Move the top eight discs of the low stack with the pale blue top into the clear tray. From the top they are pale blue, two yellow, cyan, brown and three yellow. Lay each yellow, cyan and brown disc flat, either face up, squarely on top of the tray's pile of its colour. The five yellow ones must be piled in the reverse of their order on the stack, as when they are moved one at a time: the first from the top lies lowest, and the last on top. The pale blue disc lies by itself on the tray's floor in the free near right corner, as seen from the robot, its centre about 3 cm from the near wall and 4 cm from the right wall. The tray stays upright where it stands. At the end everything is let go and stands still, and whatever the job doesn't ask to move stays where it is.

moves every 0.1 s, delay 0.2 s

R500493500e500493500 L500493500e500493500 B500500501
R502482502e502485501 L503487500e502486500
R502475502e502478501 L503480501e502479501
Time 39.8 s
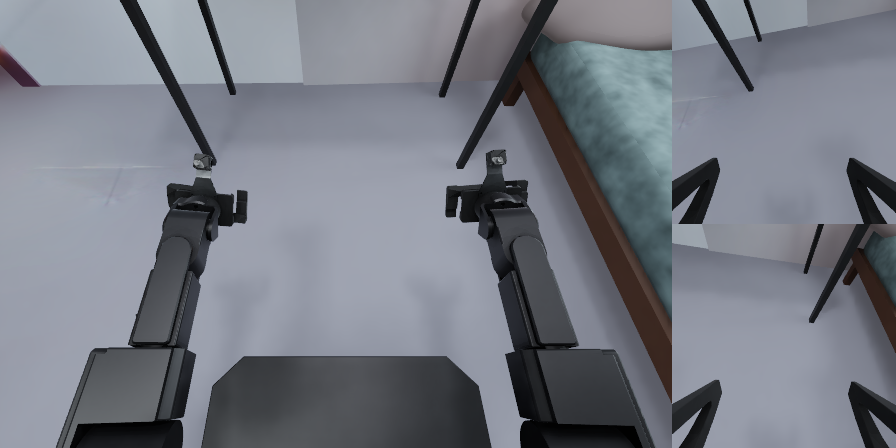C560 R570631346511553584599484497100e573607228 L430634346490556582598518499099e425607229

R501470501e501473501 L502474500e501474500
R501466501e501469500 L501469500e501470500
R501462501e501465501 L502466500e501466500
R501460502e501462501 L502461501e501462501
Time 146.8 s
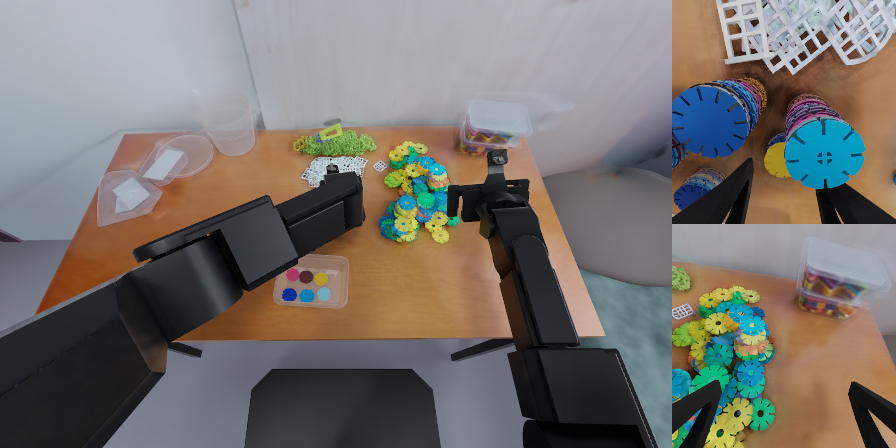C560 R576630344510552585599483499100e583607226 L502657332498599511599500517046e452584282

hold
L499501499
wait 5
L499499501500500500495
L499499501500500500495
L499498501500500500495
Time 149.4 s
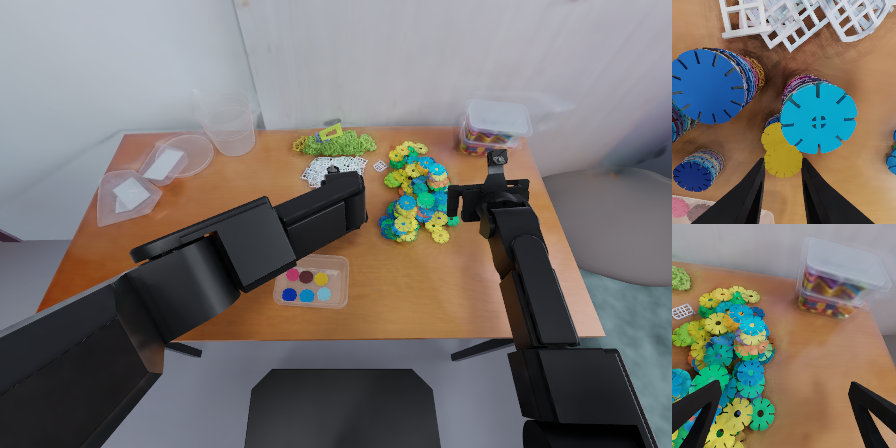C560 R576630344510552585599483499100e583607226 L503652328499600507599500517028e448583282

L488481466502513499500
L489490464502512499500
L492495467501509500500
L493500463500508500500
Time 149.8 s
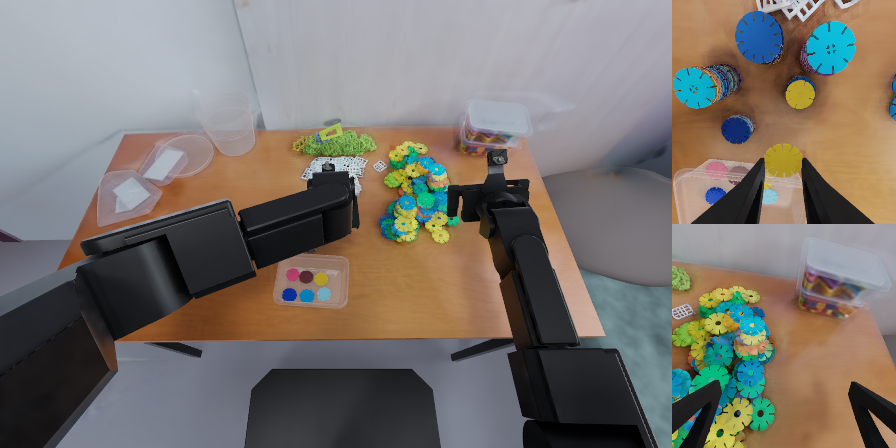C560 R576630344510552585599483499100e583607226 L497643319500599511600500505028e437581282

L493500467500507500500
L492501470500506500500
L494501481500504500500
L496503483
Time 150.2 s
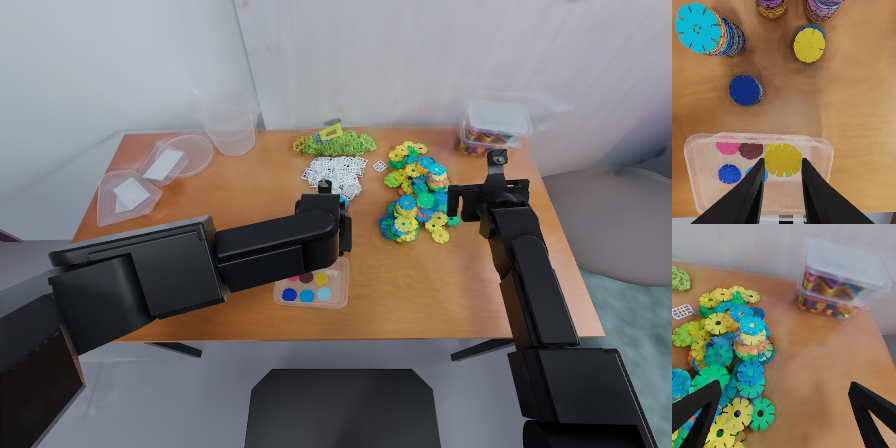C560 R576630344510552585599483499100e583607226 L495643308500599511600500497028e431582278

L496505485
L495507483
L494507485
L495504490
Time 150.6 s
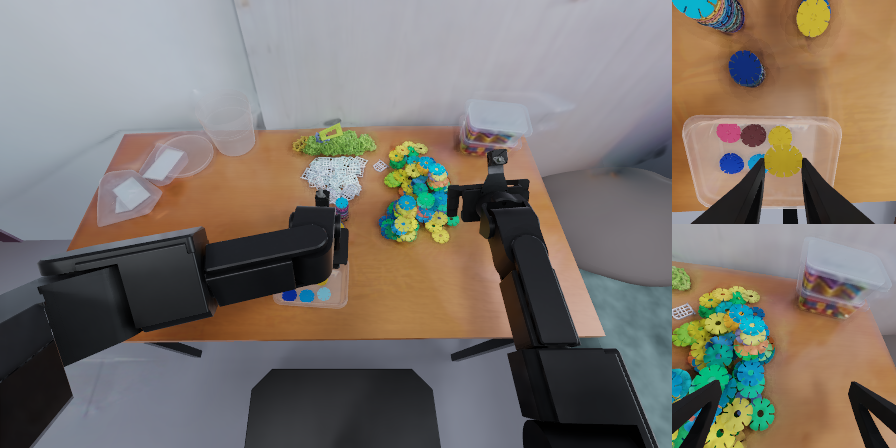C560 R576630344510552585599483499100e583607226 L494644303501599510600499496028e429583276

L497505493
L498507495
L498510495
L498510497
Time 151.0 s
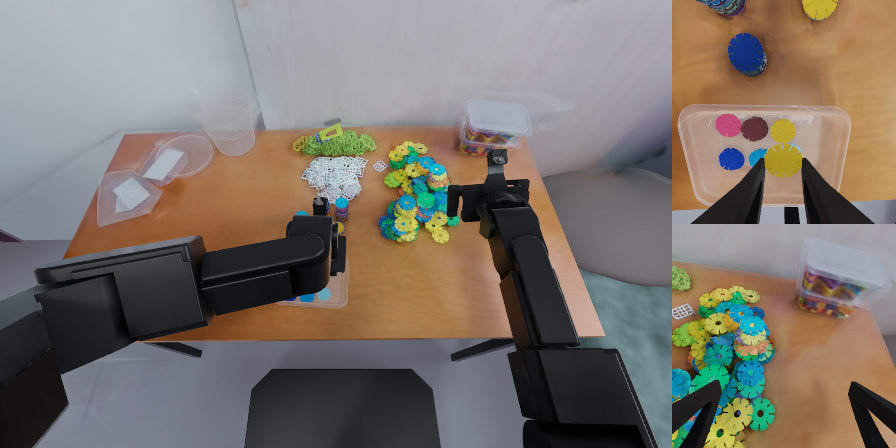C560 R576630344510552585599483499100e583607226 L493645301501599511600499495028e428585274

L497508498
L498504499
L499502499
L499501499
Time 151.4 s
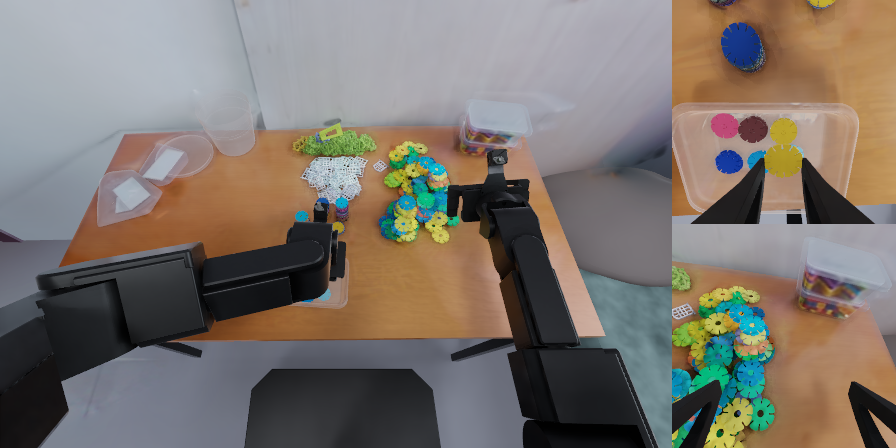C560 R576630344510552585599483499100e583607226 L493648300501599511600500494028e428586273

L498501499
L499501499
hold
hold
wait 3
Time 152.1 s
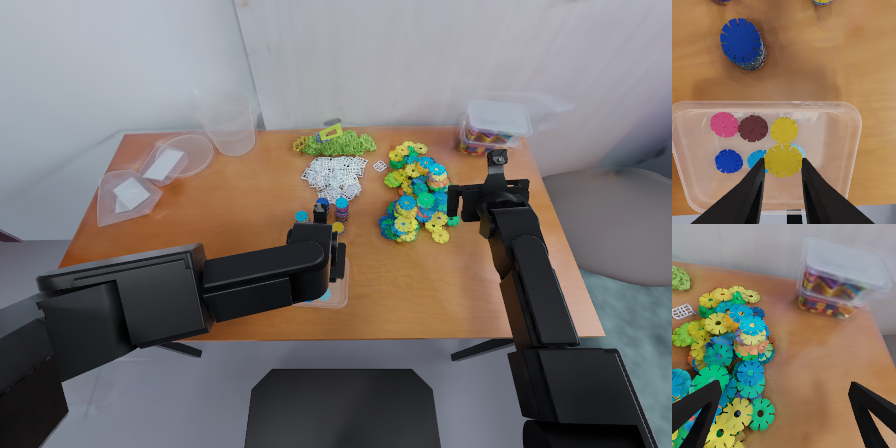C560 R576630344510552585599483499100e583607226 L493648300501599510600500494028e428586272

L501508500
L502515500
L501518498
L505511498
L506507500
L504506500
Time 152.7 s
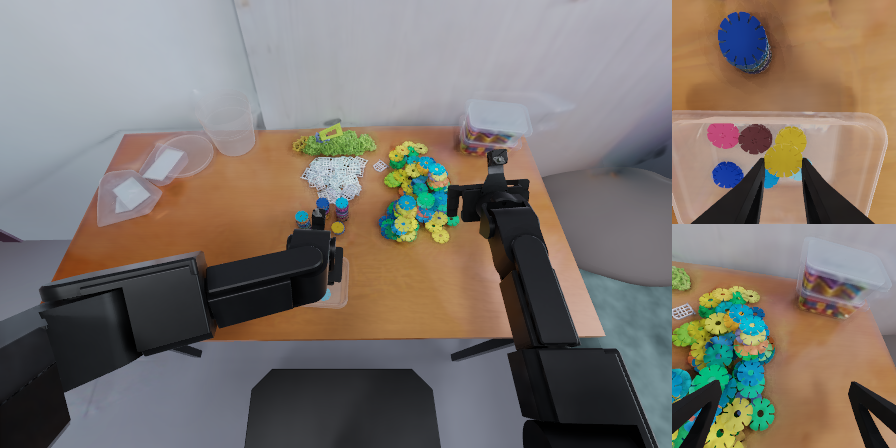C560 R576630344510552585599483499100e583607226 L492654300499599511600501495028e428588270

L503508498
L504505498
L504504498
L505504500
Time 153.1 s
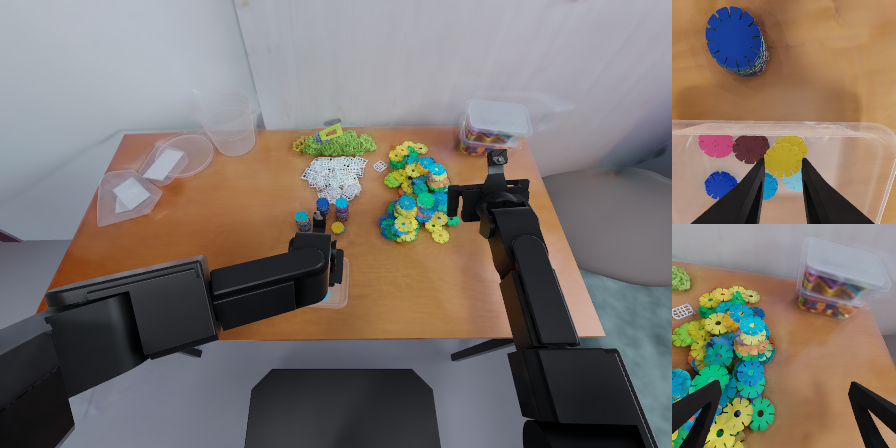C560 R576630344510552585599483499100e583607226 L492657301499599511600502495028e429589269

L504507498
L504506498
L504502498
L505499499
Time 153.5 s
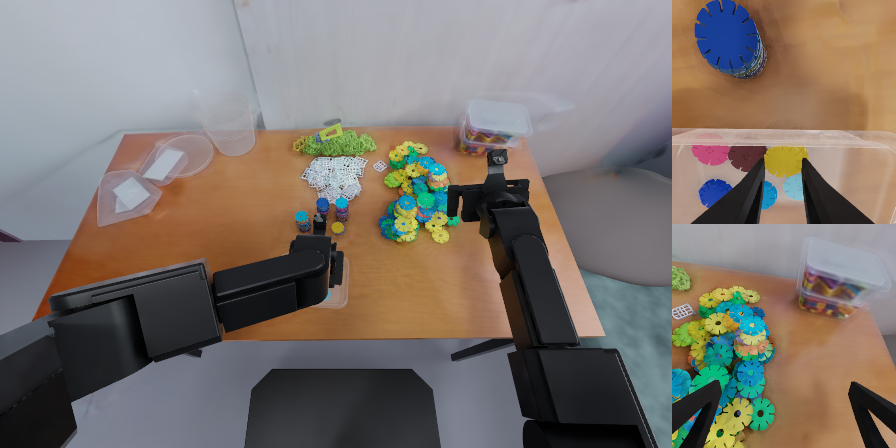C560 R576630344510552585599483499100e583607226 L492659301499599511600501495028e430590268

L505498499
L505498500
L505498499
L504498500
L502499500
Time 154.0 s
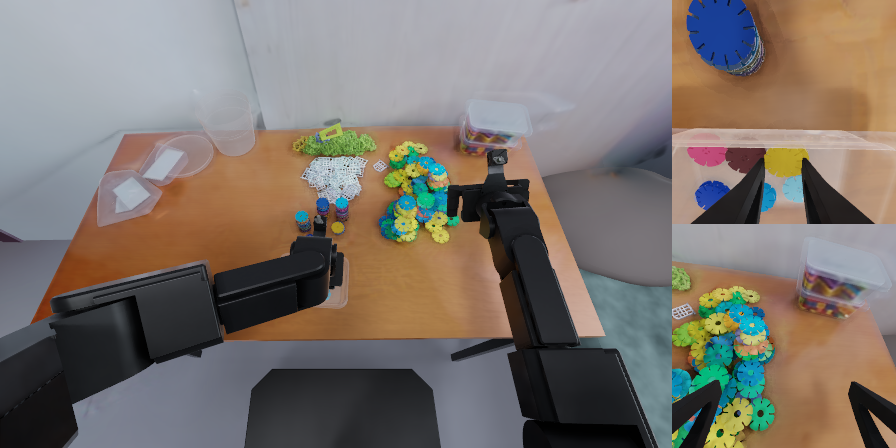C560 R576630344510552585599483499100e583607226 L492659300500599511600501495028e430591268

hold
hold
L500499501500500500514
L500499501500500500511
